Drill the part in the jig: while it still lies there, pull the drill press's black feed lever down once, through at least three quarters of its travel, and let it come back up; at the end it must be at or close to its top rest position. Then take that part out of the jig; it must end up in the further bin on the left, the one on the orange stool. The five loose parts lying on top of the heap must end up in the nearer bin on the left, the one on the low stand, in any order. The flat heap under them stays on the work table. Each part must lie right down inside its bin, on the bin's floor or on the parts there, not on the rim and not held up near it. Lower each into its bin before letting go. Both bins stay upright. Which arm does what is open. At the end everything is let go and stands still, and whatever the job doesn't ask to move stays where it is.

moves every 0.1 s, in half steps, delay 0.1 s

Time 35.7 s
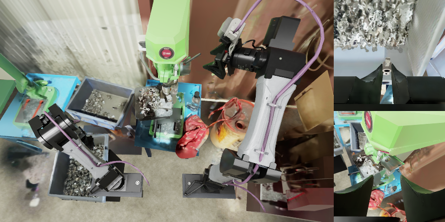C562 R535605356421529553546472584052 L397745321473596497485499599015

L504578456488506498500
L507552465490506499500
L502542474492504501500
L490538484
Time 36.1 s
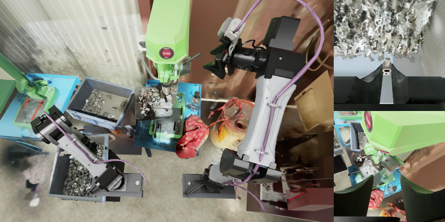C562 R535605356421529553546472584052 L398758316474597494487503599015

L492540485
L494532483
L492524485
L490520488
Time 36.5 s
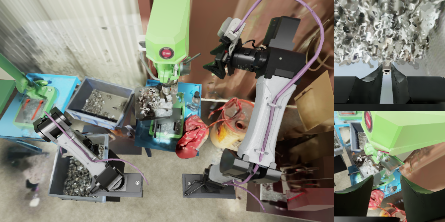C562 R535605356421529553546472584052 L398764315474596494487503599015

L492518487
L492516487
L492514487
L492514487
